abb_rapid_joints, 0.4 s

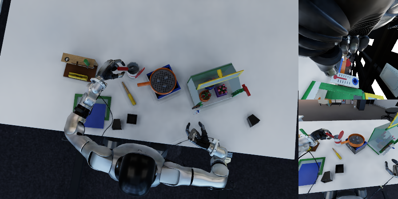R joints -11 -85 81 10 -85 80 -80, 219 -207 62, 95 29 7, 29 -96 3, 36, tips -13 -72 135, -13 -122 132, 0 -81 80, 14 -82 76, 29 -85 72. L joints -27 53 -31 11 -29 5 -6, 392 144 93, 23 -88 -42, 97 22 8, 24, tips -6 74 133, -9 111 131, -1 80 80, 14 84 74, 31 84 74. Camera 85 -33 1461, 14 3 -99, 20 -98 0
T_ROB_R: MoveAbsJ [-10.9,-85.4,81.0,9.6,-84.9,79.8,-79.7], vmax, fine, tool0;
T_ROB_R: g_MoveTo 36.1;
T_ROB_R: Set_thumb [-13.2,-72.2,135.0];
T_ROB_R: Set_index [-13.5,-121.6,132.3];
T_ROB_R: Set_middle [-0.1,-80.9,80.2];
T_ROB_R: Set_ring [14.2,-82.1,75.8];
T_ROB_R: Set_little [29.0,-84.7,72.4];
T_ROB_L: MoveAbsJ [-27.2,52.6,-30.9,10.5,-29.1,5.3,-6.2], vmax, fine, tool0;
T_ROB_L: g_MoveTo 24.3;
T_ROB_L: Set_thumb [-6.2,73.7,133.3];
T_ROB_L: Set_index [-9.4,111.2,131.5];
T_ROB_L: Set_middle [-0.5,80.4,79.5];
T_ROB_L: Set_ring [14.3,83.6,74.1];
T_ROB_L: Set_little [30.7,84.2,74.4];

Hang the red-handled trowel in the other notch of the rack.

T_ROB_R: g_MoveTo 40.4;
T_ROB_R: Set_thumb [-13.1,-72.5,134.9];
T_ROB_R: Set_index [-13.4,-121.4,132.3];
T_ROB_L: MoveAbsJ [-27.4,52.2,-30.3,10.9,-29.0,4.4,-5.8], vmax, fine, tool0;
T_ROB_L: g_MoveTo 30.1;
T_ROB_L: Set_thumb [-6.0,74.2,133.1];
T_ROB_L: Set_index [-9.3,110.6,131.3];
